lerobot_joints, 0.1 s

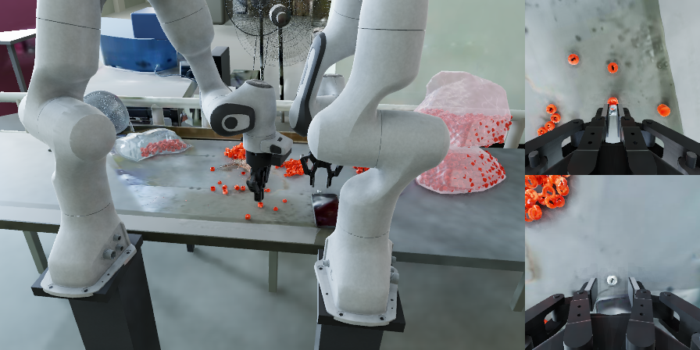R joints -2 8 12 -161 -8 169 -27, 359 -232 38, 0 0 -100, 0 -100 0, 36. L joints -33 17 -19 -146 16 161 -5, 260 -54 41, 0 1 -100, -96 27 0, 9. Camera -701 -175 666, 86 10 -50, 12 -99 0
{"right_j1.pos": -1.6, "right_j2.pos": 8.1, "right_j3.pos": 12.1, "right_j4.pos": -160.9, "right_j5.pos": -8.2, "right_j6.pos": 168.6, "right_j7.pos": -26.8, "right_grip.pos": 42, "left_j1.pos": -32.7, "left_j2.pos": 16.6, "left_j3.pos": -18.7, "left_j4.pos": -146.1, "left_j5.pos": 15.9, "left_j6.pos": 160.7, "left_j7.pos": -5.4, "left_grip.pos": 10}

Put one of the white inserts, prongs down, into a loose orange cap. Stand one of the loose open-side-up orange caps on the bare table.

{"right_j1.pos": -1.6, "right_j2.pos": 8.2, "right_j3.pos": 12.3, "right_j4.pos": -160.7, "right_j5.pos": -8.0, "right_j6.pos": 168.3, "right_j7.pos": -26.9, "right_grip.pos": 42, "left_j1.pos": -33.1, "left_j2.pos": 16.8, "left_j3.pos": -18.6, "left_j4.pos": -145.9, "left_j5.pos": 16.0, "left_j6.pos": 160.8, "left_j7.pos": -5.8, "left_grip.pos": 0}
